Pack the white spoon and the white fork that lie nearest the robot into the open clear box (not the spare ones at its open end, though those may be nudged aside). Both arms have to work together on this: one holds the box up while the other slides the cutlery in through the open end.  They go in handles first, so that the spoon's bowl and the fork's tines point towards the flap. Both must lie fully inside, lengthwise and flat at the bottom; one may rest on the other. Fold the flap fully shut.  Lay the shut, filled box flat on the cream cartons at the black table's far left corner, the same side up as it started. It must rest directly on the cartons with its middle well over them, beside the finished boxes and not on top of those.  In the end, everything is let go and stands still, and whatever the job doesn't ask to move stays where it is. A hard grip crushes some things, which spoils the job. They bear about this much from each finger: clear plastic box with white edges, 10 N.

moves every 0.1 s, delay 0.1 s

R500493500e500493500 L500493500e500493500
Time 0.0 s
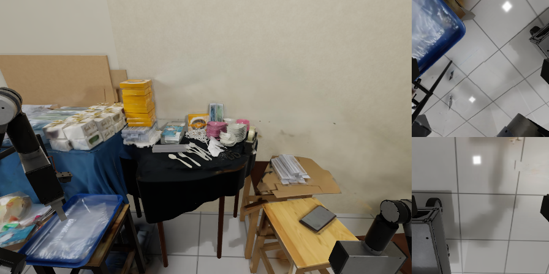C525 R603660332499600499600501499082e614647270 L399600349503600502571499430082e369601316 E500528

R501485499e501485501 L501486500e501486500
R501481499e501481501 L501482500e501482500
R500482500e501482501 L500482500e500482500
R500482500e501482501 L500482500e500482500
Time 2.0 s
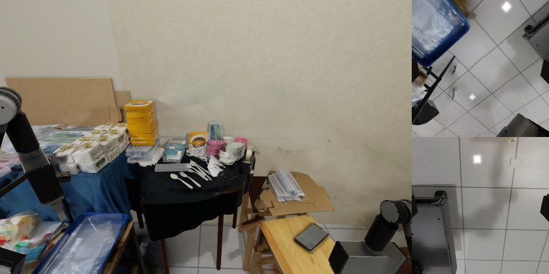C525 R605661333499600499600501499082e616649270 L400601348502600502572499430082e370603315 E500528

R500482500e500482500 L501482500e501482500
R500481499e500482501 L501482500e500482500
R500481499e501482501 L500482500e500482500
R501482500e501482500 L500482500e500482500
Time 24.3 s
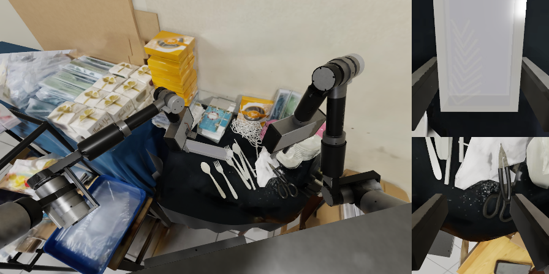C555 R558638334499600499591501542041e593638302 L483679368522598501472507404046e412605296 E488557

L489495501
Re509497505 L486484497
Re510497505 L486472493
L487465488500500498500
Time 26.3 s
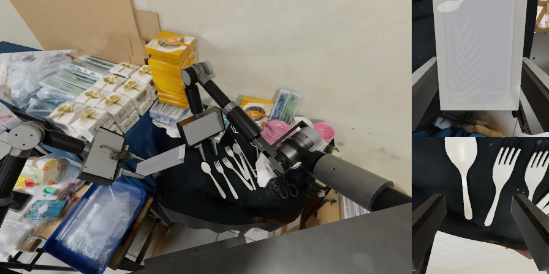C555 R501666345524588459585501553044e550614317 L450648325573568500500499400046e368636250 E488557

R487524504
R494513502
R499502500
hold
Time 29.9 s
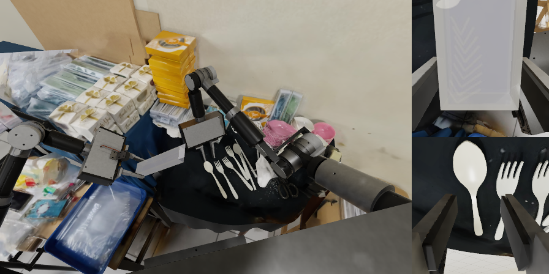C555 R504665346518592465593496538027e554619315 L450648325573568500500499400046e368636250 E488557

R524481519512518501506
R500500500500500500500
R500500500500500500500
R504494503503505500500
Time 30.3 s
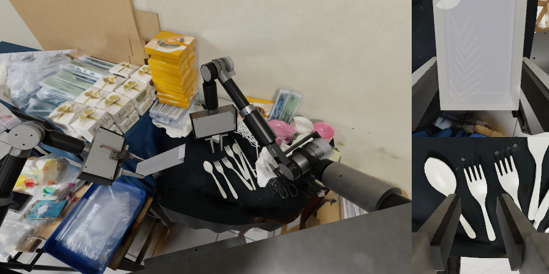C555 R510661351513595471597494523023e560622315 L450648325573568500500499400046e368636250 E488557

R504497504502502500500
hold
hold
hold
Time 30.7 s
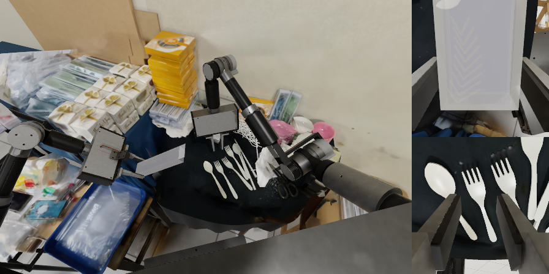C555 R511660352512596473598494520023e561622315 L450648325573568500500499400046e368636250 E488557

hold
R496502498497497500522
R491504496495494500522
R486507494492490500505
R482509493490486500500
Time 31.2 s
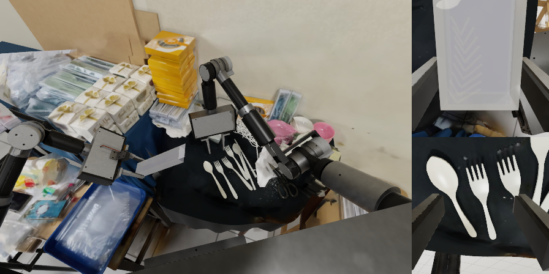C555 R509661351514594468596495527045e558620315 L450648325573568500500499400046e368636250 E488557

R480512493490486500500
R480514492490486499500
R488518495494492499500
R495520498498497500500
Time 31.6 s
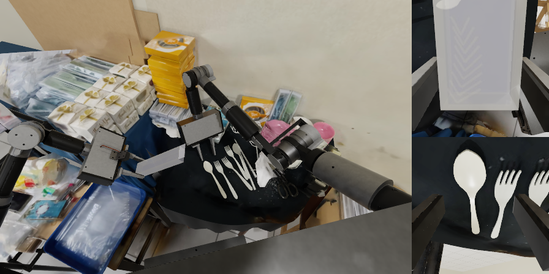C555 R500668347522588459588500547045e550613318 L449648325573568500500499400046e368636250 E488557

R500513499
R500503499
hold
hold
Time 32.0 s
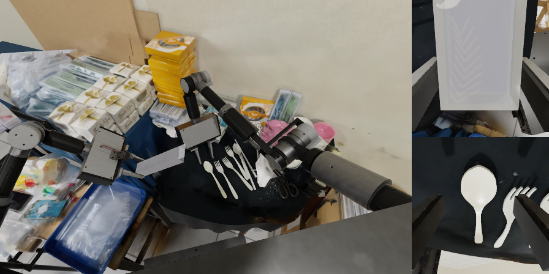C555 R500672347522588458588501547045e549613317 L450648325573568500500499400046e368636250 E488557

R502504497
R503508493
R504512491
R504514491500501499500
R503513494
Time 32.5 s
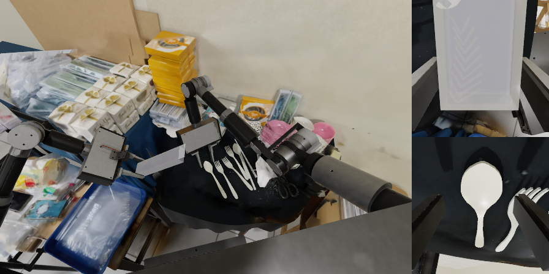C555 R501676343522588457588501547045e550616315 L450648325573568500500499400046e368636250 E488557

R502510497
R501507498
R501505499
R500503499
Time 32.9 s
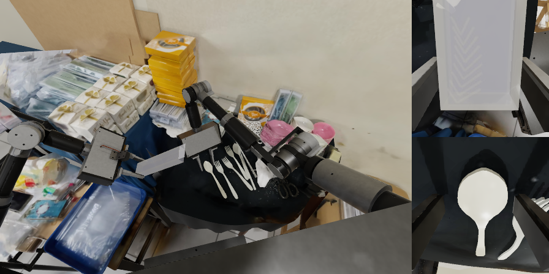C555 R501679343522588458588500547045e550617314 L450648325573568500500499400046e368636250 E488557

hold
hold
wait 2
R500499500500500500495
R500499500500500500495
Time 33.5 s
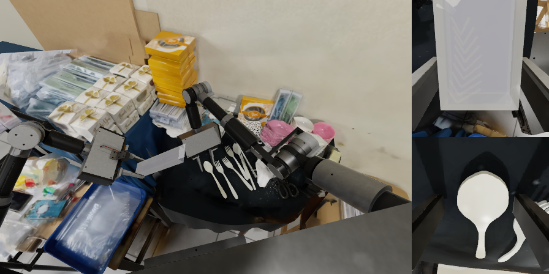C555 R502680343522588458588500547042e550618314 L450648325573568500500499400046e368636250 E488557

R500500500500500500492
R500500500500500500492
R500499500500500500492
R500499500500500500492
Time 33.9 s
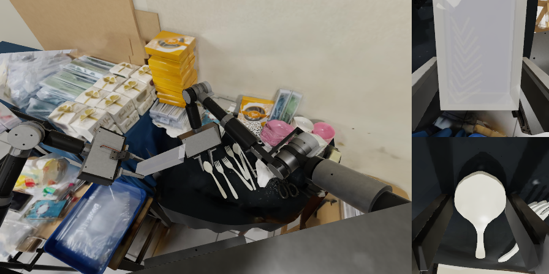C555 R502680343522588458588500547033e550618314 L450648325573568500500499400046e368636250 E488557

R500500500500500500492
R501500501500500500495
R500499500500500500495
R500490500500500500506
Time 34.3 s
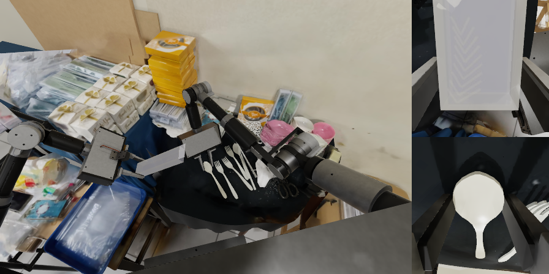C555 R502680343522588458588500547031e551618314 L450648325573568500500499400046e368636250 E488557

R500481500
R505471504503504501500
R510463509506508501500
R517469516509514500500
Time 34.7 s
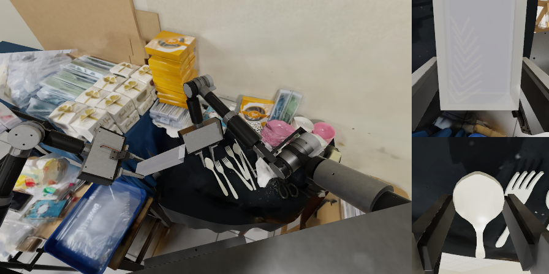C555 R504669344520590461591498542031e554619314 L450648325573568500500499400046e368636250 E488557

R522476520512518500500
R525479520513519501500
R525480520513519501500
R525480520513519500500
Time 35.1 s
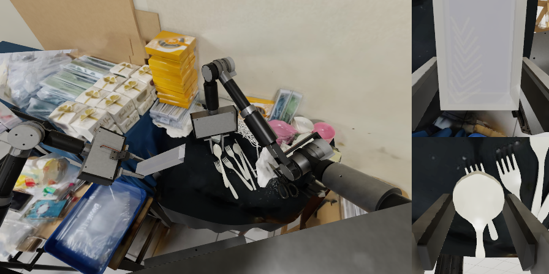C555 R512660352511595472598494518031e561623315 L450648325573568500500499400046e368636250 E488557

R525480520513519500500
R525480520512519501500
R525480520512519501500
R524480520512519500500 L506505506501498501500
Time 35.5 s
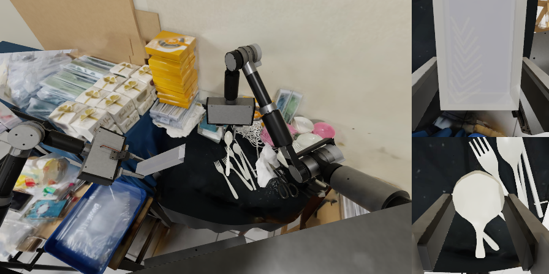C555 R522651361504599488599494488031e569626314 L450648325573568500500499400046e368636250 E488557

R524480518511519500500 L512511512501495502500
R524480517510521501500 L519516517501493503500
R524481515508522502500 L524521521502492503500
R522482513506521503500 L526522522502491503500
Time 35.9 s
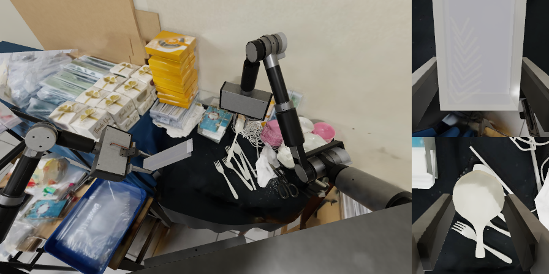C555 R532643369502600503591499458031e573627315 L455653332570571508509503400046e373637251 E488557

R521483512505522503500 L526522522502491504500
R520485510503522503500 L527522522503491504500
R519486508502522504500 L527522522502491504500
R519486507501522505500 L526522522502491504500
